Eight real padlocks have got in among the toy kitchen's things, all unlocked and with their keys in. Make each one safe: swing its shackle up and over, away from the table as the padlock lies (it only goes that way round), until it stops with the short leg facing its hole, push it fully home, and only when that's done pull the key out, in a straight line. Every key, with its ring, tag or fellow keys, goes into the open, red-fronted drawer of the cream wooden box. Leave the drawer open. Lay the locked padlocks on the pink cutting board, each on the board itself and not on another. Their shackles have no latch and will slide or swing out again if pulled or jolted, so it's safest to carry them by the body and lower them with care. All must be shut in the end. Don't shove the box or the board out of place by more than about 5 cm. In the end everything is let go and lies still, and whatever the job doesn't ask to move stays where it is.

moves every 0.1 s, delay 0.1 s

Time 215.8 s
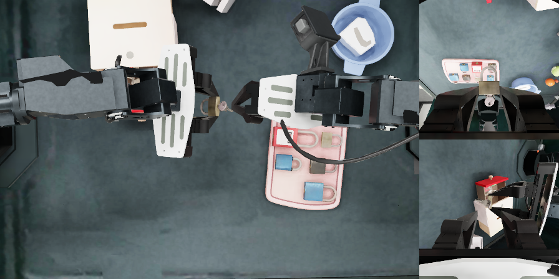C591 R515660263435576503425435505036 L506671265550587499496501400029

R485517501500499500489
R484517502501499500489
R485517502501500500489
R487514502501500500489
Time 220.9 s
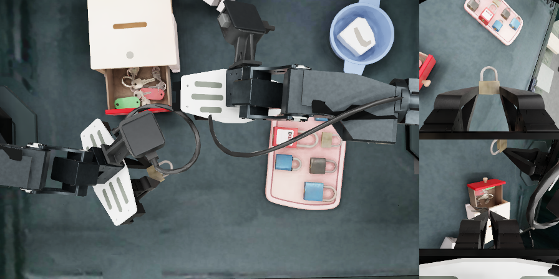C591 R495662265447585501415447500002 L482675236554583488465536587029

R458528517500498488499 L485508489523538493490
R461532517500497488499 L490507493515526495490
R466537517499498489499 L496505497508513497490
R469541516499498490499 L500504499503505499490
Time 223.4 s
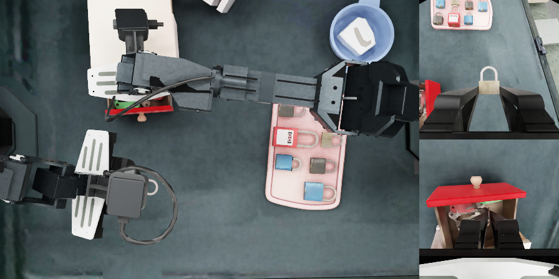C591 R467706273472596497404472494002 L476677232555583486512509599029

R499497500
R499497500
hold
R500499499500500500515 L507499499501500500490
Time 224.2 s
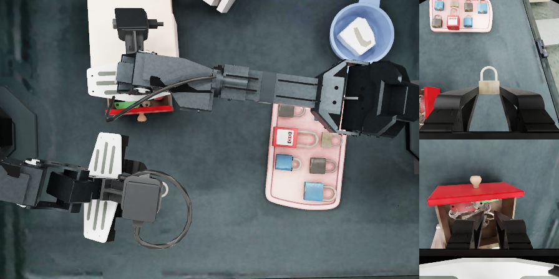C591 R467705273472596497404472494015 L482677231552584487512508599029

R501488500 L556501492503499505490
R502474500 L560506493503498505490
R503462500 L560509494503498504490
R507453501501501502500 L559515496503498504490
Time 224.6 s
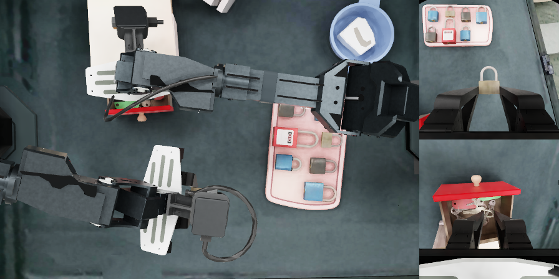C591 R468698273472596497404472493015 L504681227545589490512505599029

R511450503501502503500 L557518497502498504490
R518448505501503505500 L553522499502498504490
R525450507502503506500 L550524500502498504490
R534459509502504506500 L544526501502498503490
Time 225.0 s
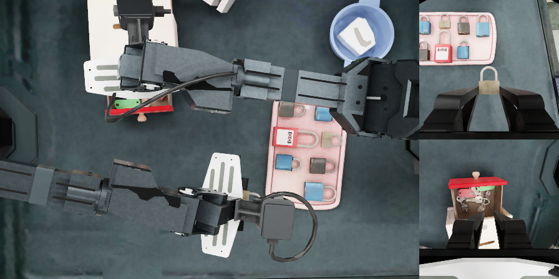C591 R472682273468595498406468494015 L520690225539592493510503599029

R539468510502504506500 L539526503502498503490
R544478508502504505500 L531523504
R547485507502504505500 L526520505501499500490
R552495504502504505500 L519516505501499500490
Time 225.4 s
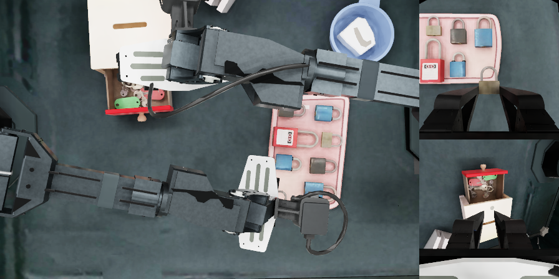C591 R488666276458591502409458496015 L533704224533594496509502600029

R555500502502503505500 L515513505
R560508501502503504500 L510508505
R561514500502503504500 L508506506
R564522498502503504500 L506503506500499497490
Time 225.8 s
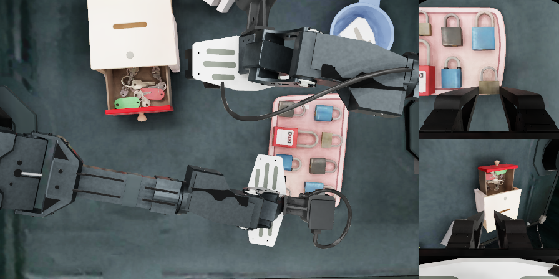C591 R506662276451587506413451498015 L535711224531595497509501600029

R565528497502503504500 L504502505
R563535496502502503500 L503502506
R561540496502502502500 L502501505
R546537497 L502498505
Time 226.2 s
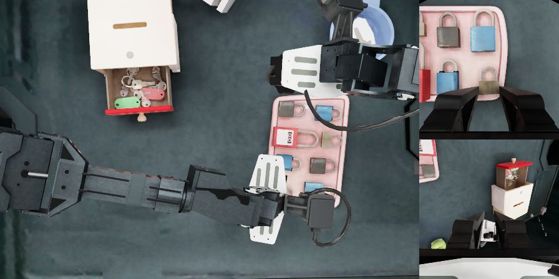C591 R530666275443582509418443499015 L536715225533594497509500600029

R531533498501501498500 L501499505
R515525500500501497500 L500499505
R505520501500501496500 L499499506
R500518502499501495500 L499499506
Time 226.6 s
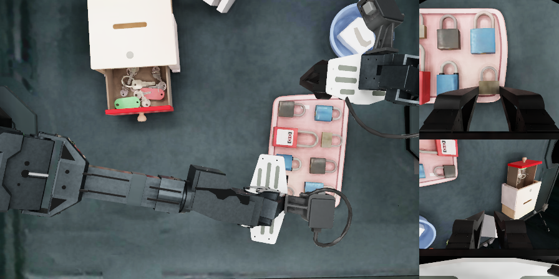C591 R540671274440579512420440498015 L537715224534594497509500600029

R499517502499500495500 L499499506
R499518501499500495500 L499498506
R499517502499500495500 L499499506
R499513501499500496500 L499498506
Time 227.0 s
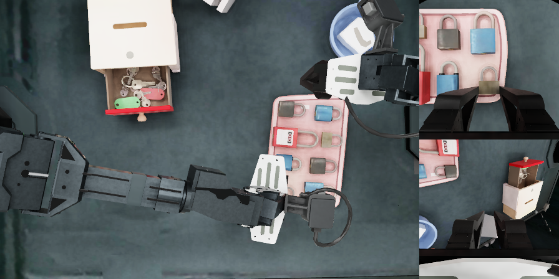C591 R540672274441580511419441499015 L537715224534594497509500600029

R500509501 L499498505
R500505501 L499499506
R500502500 L499499506
L499499506
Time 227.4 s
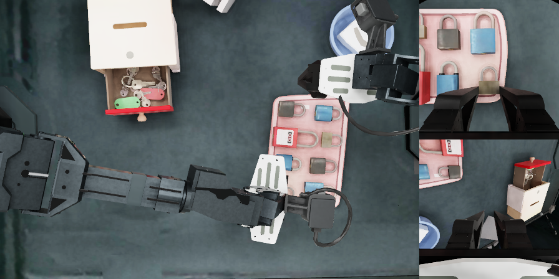C591 R540675274443582511418443499015 L537715224534594497509500600029

L499498506
L498500506
L499499506
L499498506
L499498506500499500514
L499499506500499500511
L499499505500499500509
L498498502
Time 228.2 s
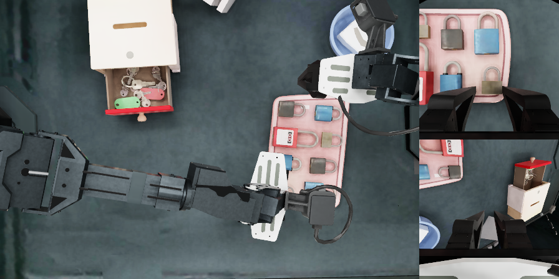C591 R540675274444582511418443499015 L537715226534594497508500600038

L498499502
L498499502
L498499502
L498499502
L498492502
L498487502
L494472502
L492457502499500499500
L483439501498500495500
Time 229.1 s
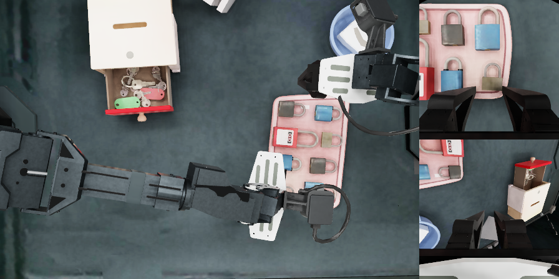C591 R540675274444582511418443499015 L535714226531595498508500600038

L475428502497501492500
L460429502496501491500
L450434502496502490500
L440441504496502490500
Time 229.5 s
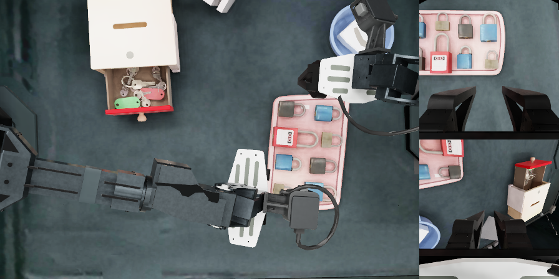C591 R540675274444582511418443499015 L525696227536593495508502600038

L434448506495502490500
L429460508495502490500
L427469510495502490500
L428481510496502490500
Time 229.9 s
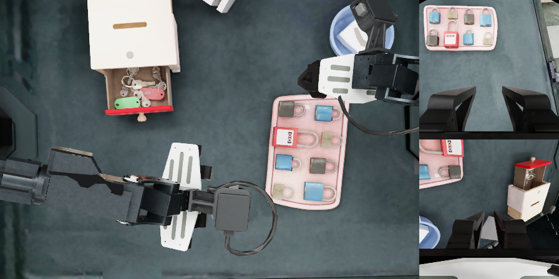C591 R540675274444582511418443499015 L501681229546588490510506599038

L430490511497502491500
L448497508497502494500
L464499505498501496500
L482501503
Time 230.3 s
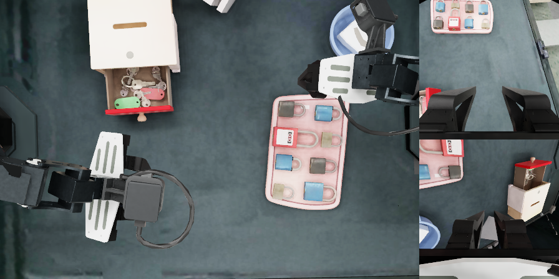C591 R540675274444582511418443499015 L479677232553584487512508599038

L492501500
L498501499
hold
hold
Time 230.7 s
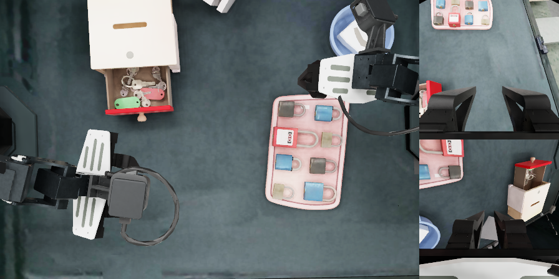C591 R540675274444582511418443499015 L476678232554583486513508599038

hold
hold
hold
hold
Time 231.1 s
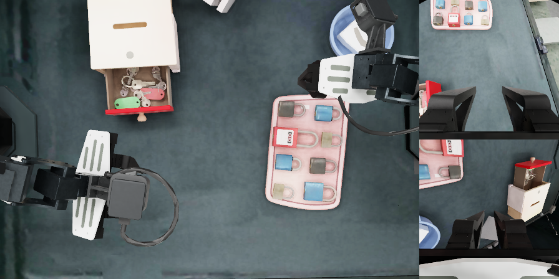C591 R540675274444582511418443499015 L476678232554583486513508599038

hold
hold
hold
hold
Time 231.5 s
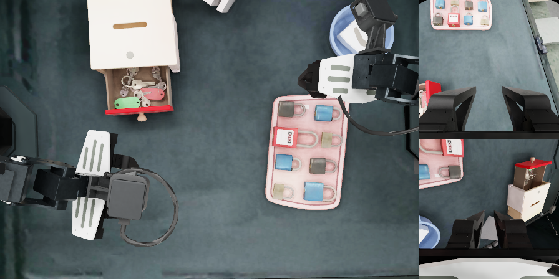C591 R540675274444582511418443499015 L476678232554583486513508599038

hold
hold
hold
hold
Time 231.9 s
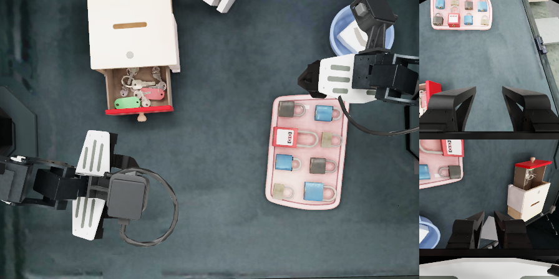C591 R540675274444582511418443499015 L476677232554583486513508599038

done
